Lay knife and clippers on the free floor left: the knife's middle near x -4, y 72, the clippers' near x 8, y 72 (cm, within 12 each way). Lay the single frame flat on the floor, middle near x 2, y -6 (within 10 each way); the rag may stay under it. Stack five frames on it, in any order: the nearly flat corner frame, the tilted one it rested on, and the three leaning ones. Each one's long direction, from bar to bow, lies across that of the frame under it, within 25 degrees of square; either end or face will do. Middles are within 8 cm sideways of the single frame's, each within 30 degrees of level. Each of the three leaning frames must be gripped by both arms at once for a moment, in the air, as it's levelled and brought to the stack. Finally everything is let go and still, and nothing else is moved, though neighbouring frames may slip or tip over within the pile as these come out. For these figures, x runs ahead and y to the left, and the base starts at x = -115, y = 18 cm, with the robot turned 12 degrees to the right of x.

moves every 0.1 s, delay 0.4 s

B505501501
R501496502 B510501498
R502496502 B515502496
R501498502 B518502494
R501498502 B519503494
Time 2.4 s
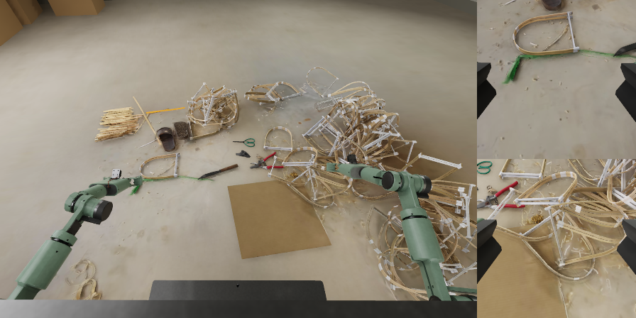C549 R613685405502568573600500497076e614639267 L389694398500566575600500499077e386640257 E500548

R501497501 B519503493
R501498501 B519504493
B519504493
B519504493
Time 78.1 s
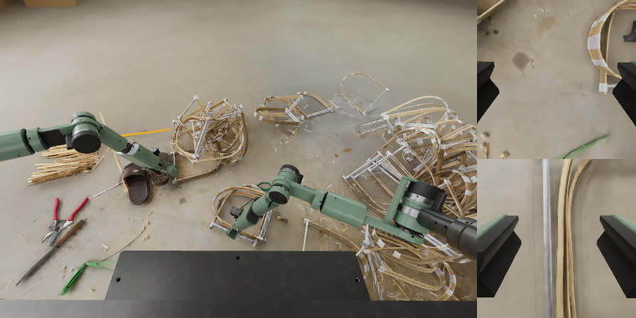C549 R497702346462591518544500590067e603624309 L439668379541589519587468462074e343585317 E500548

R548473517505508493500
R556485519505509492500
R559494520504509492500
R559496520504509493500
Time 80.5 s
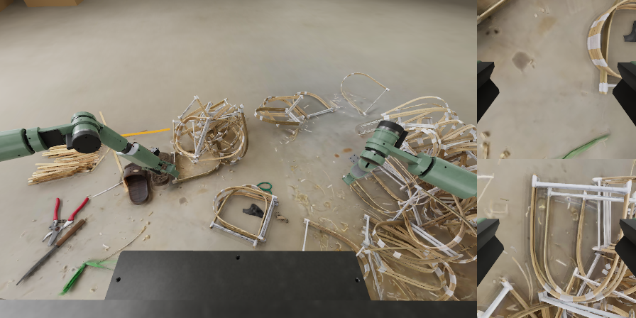C549 R626671388543576549572439533073e657603310 L439668379541589519587468462074e343585317 E500548

R504499501e502495503
Re502496503
hold
hold
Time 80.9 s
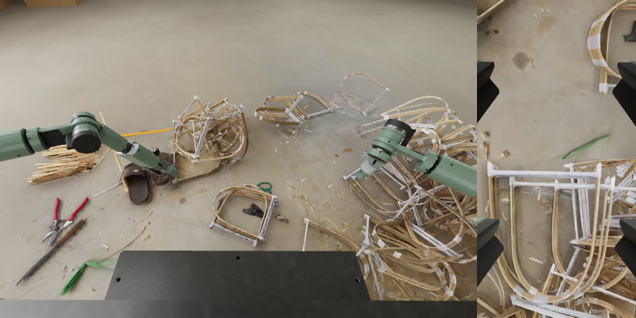C549 R637670391549573548571435526073e660602309 L439668379541589519587468462074e343585317 E500548

hold
hold
hold
R506502502500500500485
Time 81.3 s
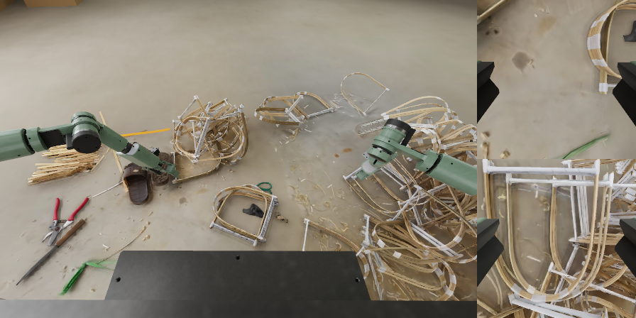C549 R638670391549573548571435526073e661601310 L439668379541589519587468462074e343585317 E500548

R512504504501500500485
R522507507502500500488
R531509509
R541511511502501500500
R547513514503501501500
R544518514
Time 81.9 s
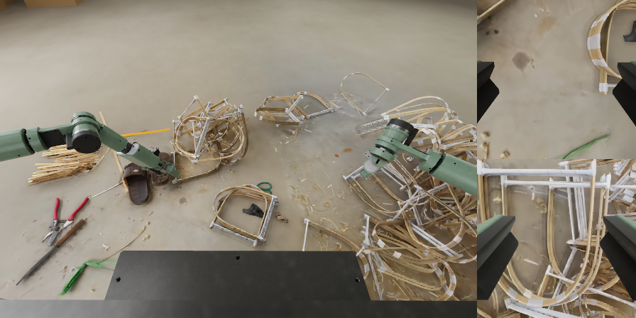C549 R641671393549572549571435526056e663600308 L439668379541589519587468462074e343585317 E500548

R539522513502501500500
R528522510
R519520507
R512515505
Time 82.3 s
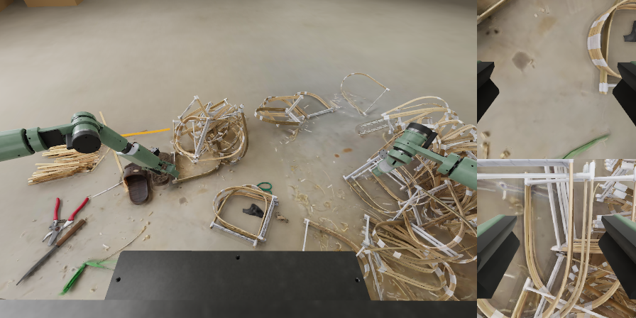C549 R659676399549571551572434522055e669598303 L439668379541589519587468462074e343585317 E500548

R508510503
R504505502
hold
hold
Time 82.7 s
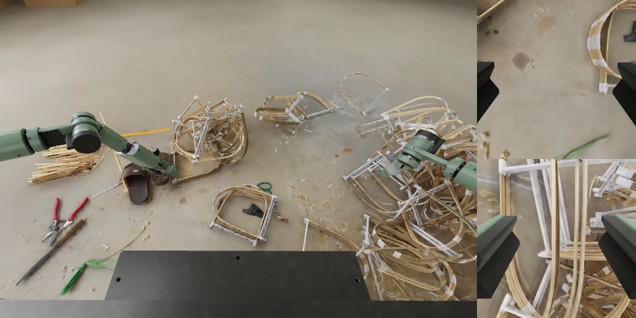C549 R670685403550570552572434520056e671598301 L439668379541589519587468462074e343585317 E500548

hold
hold
R502506501500500500460
R504512502500500500460
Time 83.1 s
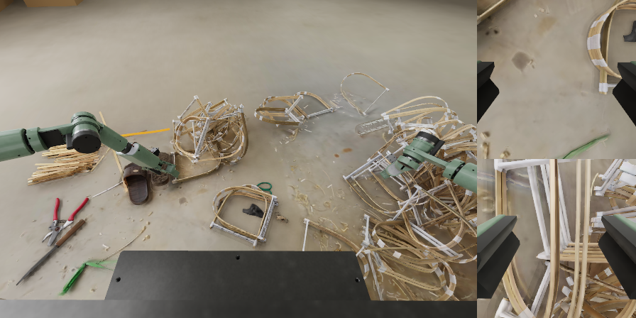C549 R672687404549570552572434520056e670599301 L439668379541589519587468462074e343585317 E500548

R503508501500500500460
R500502500500500500475
R500500500500500500494
hold
R496496505500499500500
